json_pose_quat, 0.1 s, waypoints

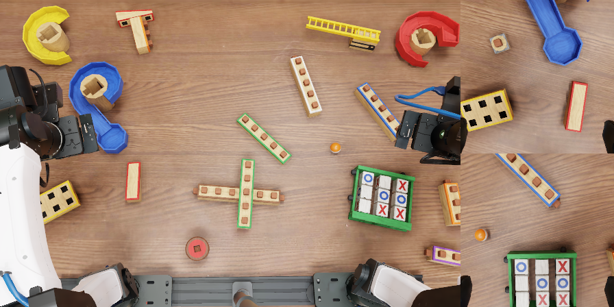R 280 -347 214, 33 -7 -94, -25 -97 -2, 93. L 276 338 212, 29 6 -95, 22 -97 1, 93. Camera 26 42 910, 31 -2 -95, -1 -100 2
{"right": {"position": [0.280, -0.347, 0.214], "rotation": [0.014, 0.977, -0.126, 0.169], "gripper": 0.093}, "left": {"position": [0.276, 0.338, 0.212], "rotation": [0.014, -0.982, -0.111, -0.150], "gripper": 0.093}}

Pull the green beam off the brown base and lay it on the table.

{"right": {"position": [0.290, -0.298, 0.180], "rotation": [-0.056, 0.983, -0.004, 0.174]}, "left": {"position": [0.282, 0.301, 0.180], "rotation": [-0.042, -0.990, 0.018, -0.135]}}
